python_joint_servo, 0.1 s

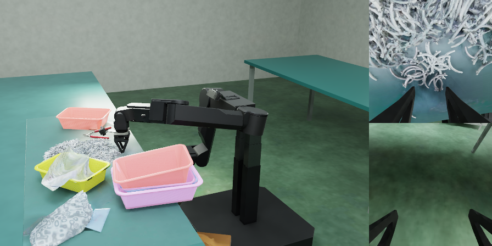R joints -7 9 -1 -87 -1 0 33, 618 -280 -254, 87 -10 -49, -3 -99 14, 99. L joints 102 3 -107 57 115 36 -80, 662 -53 22, 0 0 -100, -34 -94 0, 43. Torso joints 220. Base. Camera 1052 1650 779, -36 -87 -34, -92 38 0
right.servo_j([-0.118, 0.154, -0.020, -1.519, -0.012, 0.006, 0.582])
right.gripper.move(0.099)
left.servo_j([1.778, 0.054, -1.872, 0.989, 2.015, 0.632, -1.399])
left.gripper.move(0.043)
torso.move(0.220)
base.move(0.000, 0.000, 0.000)

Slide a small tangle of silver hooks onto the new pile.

left.servo_j([1.778, 0.055, -1.875, 0.987, 2.015, 0.632, -1.394])
left.gripper.move(0.044)
